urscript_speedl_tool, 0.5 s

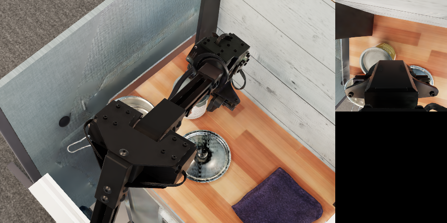R 63 788 432, -16 98 8, 79 18 -59, 23. Camera 852, 0 89 46, 100 0 0

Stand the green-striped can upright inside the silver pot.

speedl(in_tool([0.003, -0.001, -0.004, 0.00, 0.00, 0.00]), a=5)
rq_move(136)
